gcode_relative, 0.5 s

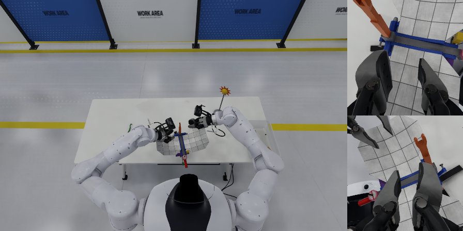R 499 -37 328, 0 90 -44, 95 -14 -29, 22. L 451 70 283, 35 -67 -65, -91 -42 -6, 33. Camera -94 26 1335, 55 3 -84, 2 -100 -3

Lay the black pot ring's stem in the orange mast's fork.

T1 G91 G1 X-3.4 Y-10.7 Z2.8 A8.8 B7.3 C-5.3 S22.8
T2 G91 G1 X28.4 Y47.1 Z-4.3 A-0.4 B1.9 C12.5 S33.5
